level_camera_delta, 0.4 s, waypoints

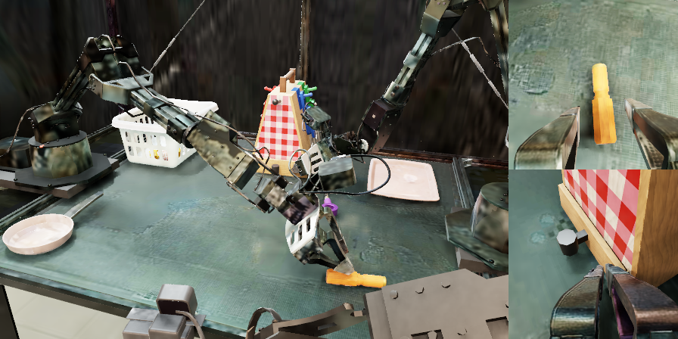R 104 400 933, -61 50 61, 70 -2 71, 2. L 137 383 544, 76 65 -10, -12 -1 -99, 39. Camera 432, 0 40 92, 100 0 0

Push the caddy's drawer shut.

R520482478502498498530 L498519497499500500501
